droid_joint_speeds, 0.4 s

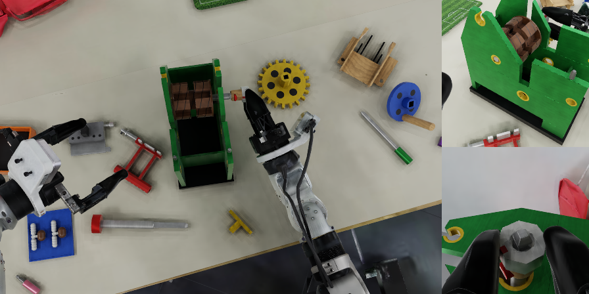R joints -26 0 0 12 88 4 17, 399 -86 114, 95 18 27, 28 -1 -96, 25. L joints -73 86 -54 15 -76 12 -61, 341 151 229, 39 -86 -32, -91 -41 0, 81. Camera 149 32 835, 24 -7 -97, -27 -96 0

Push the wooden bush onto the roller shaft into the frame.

[-0.01, 0.02, 0.01, -0.01, 0.00, -0.01, -0.04, 1.00, 0.00, 0.00, 0.00, 0.00, 0.00, 0.00, 0.00, 0.00]
